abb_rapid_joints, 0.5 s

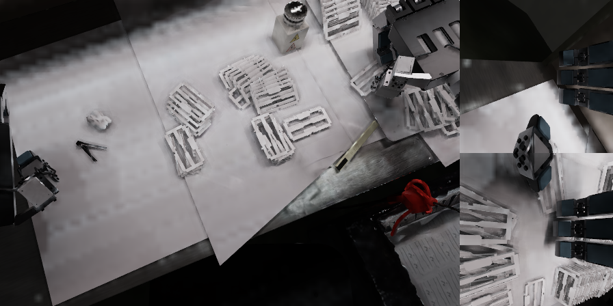R joints 116 -63 -106 -62 -42 6 50, 614 -263 23, -1 -16 -99, -92 38 -6, 34, tips -108 -67 130, -105 -106 128, -79 -123 130, -57 -142 123. L joints -82 -43 -37 109 90 -83 104, 444 388 114, 26 44 -86, 65 57 50, 43, tips -108 65 132, -109 114 132, -85 132 132, -61 151 125. Camera 288 57 547, 29 -1 -96, -2 -100 0
T_ROB_R: MoveAbsJ [116.2,-63.2,-106.1,-62.5,-41.9,6.1,50.1], vmax, fine, tool0;
T_ROB_R: g_MoveTo 34.2;
T_ROB_R: Set_thumb [-108.3,-66.7,129.9];
T_ROB_R: Set_index [-104.6,-106.0,127.9];
T_ROB_R: Set_middle [-79.3,-123.4,129.6];
T_ROB_R: Set_ring [-56.7,-142.5,123.2];
T_ROB_L: MoveAbsJ [-82.3,-43.3,-37.0,109.4,90.3,-82.9,104.0], vmax, fine, tool0;
T_ROB_L: g_MoveTo 42.8;
T_ROB_L: Set_thumb [-108.2,64.9,131.6];
T_ROB_L: Set_index [-109.2,113.5,132.4];
T_ROB_L: Set_middle [-84.5,131.8,132.4];
T_ROB_L: Set_ring [-61.5,150.8,125.1];

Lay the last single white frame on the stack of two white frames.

T_ROB_R: MoveAbsJ [112.6,-77.6,-91.2,-62.9,-67.2,10.4,56.5], vmax, fine, tool0;
T_ROB_R: g_MoveTo 33.5;
T_ROB_R: Set_thumb [-108.7,-66.4,130.1];
T_ROB_R: Set_index [-104.6,-106.0,127.7];
T_ROB_R: Set_middle [-78.7,-122.6,129.4];
T_ROB_R: Set_ring [-56.2,-141.8,123.0];
T_ROB_L: g_MoveTo 41.8;
T_ROB_L: Set_thumb [-108.2,65.0,131.5];
T_ROB_L: Set_index [-109.5,113.9,132.5];
T_ROB_L: Set_middle [-84.1,131.3,132.3];
T_ROB_L: Set_ring [-61.2,150.4,125.0];
